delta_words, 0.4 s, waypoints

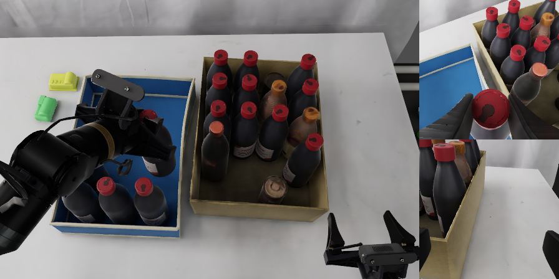R 290 699 190, -4 26 97, 100 -2 5, 100. L -98 543 315, 35 67 65, 88 0 -47, 31. Camera 865, 1 89 46, 100 -1 0

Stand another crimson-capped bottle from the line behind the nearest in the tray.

R right 0 tipaway 0 open 1 L left 78 down 77 away 3 ccw 8 close 31
